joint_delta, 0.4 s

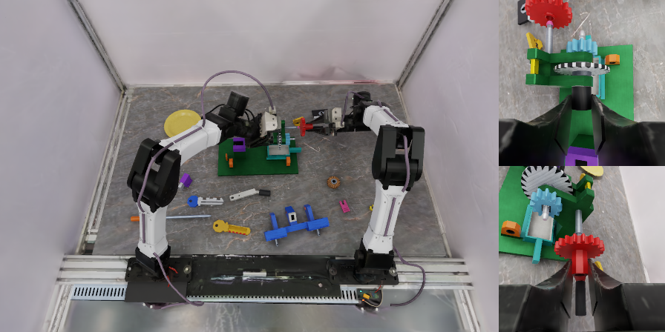R joints -4 127 93 -45 -78 -108, 462 -171 106, 9 97 -21, 88 2 47, 19. L joints -30 116 87 -17 38 48, 408 -26 112, 16 -81 -57, -98 -5 -21, 24. Camera -160 0 962, 48 4 -88, 2 -100 -3

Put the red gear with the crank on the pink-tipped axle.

R505502500504501503481 L500500500500500500490
